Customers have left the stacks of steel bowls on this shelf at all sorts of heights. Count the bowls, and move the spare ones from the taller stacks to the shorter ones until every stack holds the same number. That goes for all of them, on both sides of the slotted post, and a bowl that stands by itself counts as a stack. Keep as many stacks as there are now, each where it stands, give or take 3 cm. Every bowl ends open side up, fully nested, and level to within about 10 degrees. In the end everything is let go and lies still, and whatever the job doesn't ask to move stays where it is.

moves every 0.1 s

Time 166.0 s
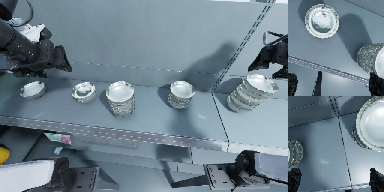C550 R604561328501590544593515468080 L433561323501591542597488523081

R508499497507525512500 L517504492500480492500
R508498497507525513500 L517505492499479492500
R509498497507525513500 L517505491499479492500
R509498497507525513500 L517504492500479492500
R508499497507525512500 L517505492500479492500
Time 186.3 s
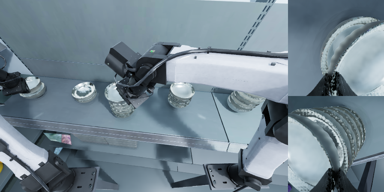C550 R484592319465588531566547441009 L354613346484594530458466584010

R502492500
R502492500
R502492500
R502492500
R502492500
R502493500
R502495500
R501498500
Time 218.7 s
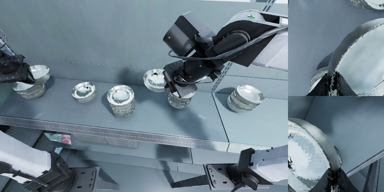C550 R521576320474588539546547425010 L385585335490596528473471592011

R462489503503493500491 L462491521506496501490
R463490502502493500491 L464492519506496501490
R462490502502492500491 L463492518506496501490
R460490501502491499491 L463493518505495501490
R462491499502490499491 L463493518505495500490
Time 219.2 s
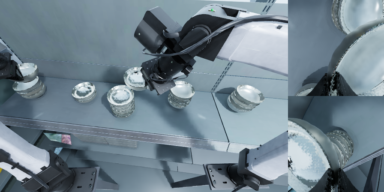C550 R503574321468587538553549431010 L369585340486595528466469589011

R464494497501490498491 L466495516504495500490
R470497496500490497491 L471498512503496499490
R474499497500491497491 L477499509502496499490
R479500496500492497491 L482499507502497498490
R488499496500494497491 L490497505502498498490
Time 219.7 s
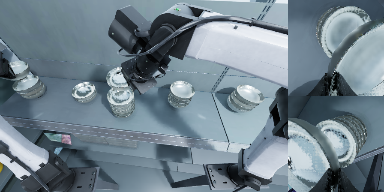C550 R490574321465587536559550436010 L358587344483594529461466586011

R493502496499495498491 L494499504502498498490
R496504497499496498491 L497501503
R496507498499496498491 L496503503
R495509498500496498491 L495505504
R494510498500496499491 L495507505
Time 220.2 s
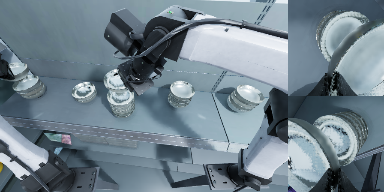C550 R488575320465587534561549438010 L356588344483594529460467586011

R493510499500496499491 L495508506502499498490
R492511500500496499491 L494508507502499499490
R492508501501497500491 L494508507503499499490
R494507500 L495505506503499499490
R495505500 L496503506503499499490
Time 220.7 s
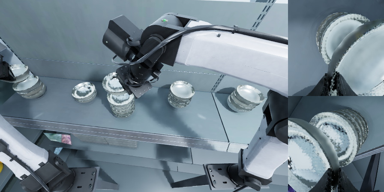C550 R486578319465588533563548439010 L355590344484595528459468585011

R496503501 L497502506503499499490
R497502502 L498502506503499499490
R497502501 L498502506503499499490
R498502501 L498502505
R498502501 L498502505
R498502501 L498502505
R498502501 L498502505
R498502501 L498502505
R498502501 L498502505
R498502501 L498501505
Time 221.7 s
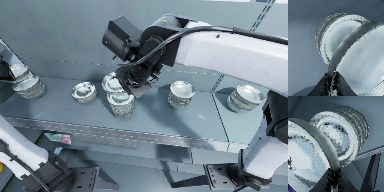C550 R486578319464587533563549439010 L354590345484595528459467585011

R498502501 L498501505
R498502501 L499502505
R499502501 L499502505
L499502505
L500502504
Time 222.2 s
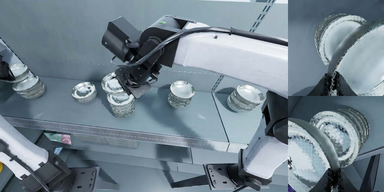C550 R485579320464587533564549441010 L354591345483594528459467585011

L500502504
L500502504
L500501504
L500501505
L500501504
L499501503
L499501503
L499501503
R500509501 L499510504
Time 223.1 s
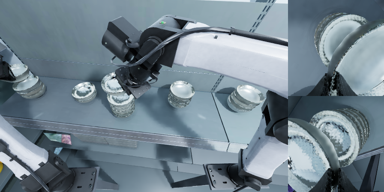C550 R485579319464587533564549441010 L354591345484594529458467585010

R501518502 L500518505
R501526502 L500526505
R500524503 L499526506502500499491
R497514504502500504491 L497519508504500500491
R496506505502500505491 L496515509504500501491
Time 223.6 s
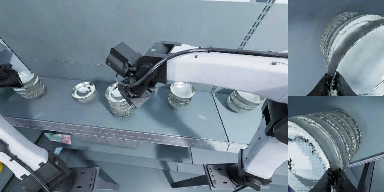C550 R486592319467589531566545440010 L355601345486595527457470585010

R498499503502500504491 L497509508504500501491
R503500500 L497505506503500501491
R506499498500500500527 L498501506503500501527
R508499497499500499527 L498500505503500501527
R508497497499500499520 L499500504502500500520
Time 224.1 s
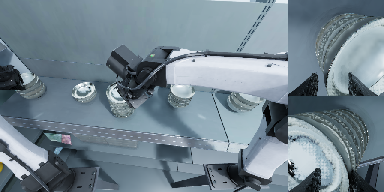C550 R484593320463587533564549441035 L354604346484594530458466584036

R507495498 L502500501
R508496497 L502500501
R508496496 L502500500
R511491494499500499540 L504493498500500499540
R513486492499500498540 L505487496500500499540
